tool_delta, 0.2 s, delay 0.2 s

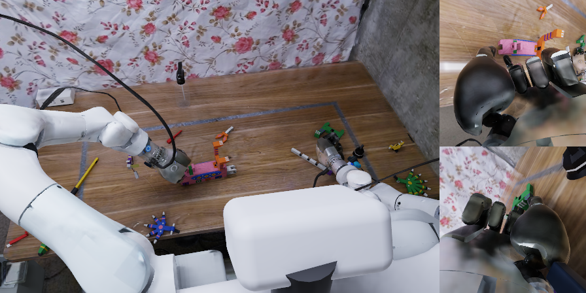R 437 1043 843, 58 36 73, 78 1 -63, 17, tips 3 -158 236, 4 -184 238, 9 -149 145, 31 -152 139, 49 -153 126. L -161 940 646, -16 80 58, 95 28 -14, 21, tips -31 155 225, -30 185 221, -17 158 128, 3 162 122, 21 171 111. Camera 1060, 0 78 62, 100 0 0

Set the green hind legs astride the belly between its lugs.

R500500500500500500483 L498493503500500502503t500501500i500499500
